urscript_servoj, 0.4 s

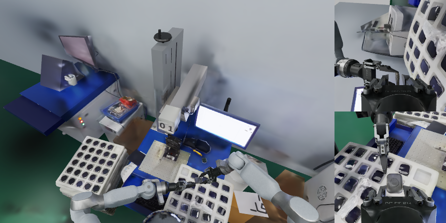R joints 20 27 -75 92 39 -4 -64, 424 -197 146, -8 62 -78, 99 13 0, 40. L joints 25 -46 54 -104 43 -9 -6, 390 -152 155, 21 -96 -17, -3 17 -99, 32. Camera -40 -18 1295, 68 4 -73, 5 -100 -1
servoj([0.3526, 0.4700, -1.3099, 1.6024, 0.6865, -0.0636, -1.1184]) # right
rq_move(156) # right
servoj([0.4286, -0.8100, 0.9395, -1.8079, 0.7499, -0.1614, -0.1103]) # left
rq_move(175) # left

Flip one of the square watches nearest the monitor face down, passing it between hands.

servoj([0.3230, 0.5986, -1.2964, 1.5428, 0.7396, -0.2296, -0.9750]) # right
rq_move(255) # right
servoj([0.4292, -0.7788, 0.9399, -1.8263, 0.7462, -0.1815, -0.1200]) # left
rq_move(172) # left
